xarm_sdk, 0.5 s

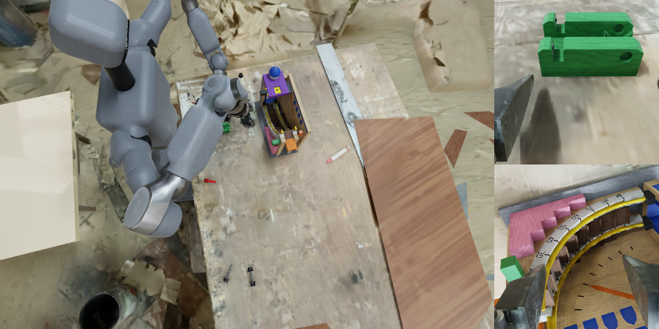R 440 -97 292, 35 20 -91, -8 98 19, 55. L 296 40 14, -1 -92 -39, -100 2 0, 82. Camera 379 -507 1088, 3 26 -96, 100 -8 1
right.set_servo_cartesian([440.4, -97.3, 291.7, 168.4, 21.1, -179.3])
right.set_gripper_position(535)
left.set_servo_cartesian([295.7, 40.0, 13.8, -179.3, -66.9, -91.6])
left.set_gripper_position(794)

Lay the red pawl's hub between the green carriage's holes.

right.set_servo_cartesian([404.0, -137.9, 249.5, 172.5, 16.3, -180.6])
right.set_gripper_position(539)
left.set_servo_cartesian([300.0, 51.2, 21.1, -178.1, -67.2, -92.5])
left.set_gripper_position(801)
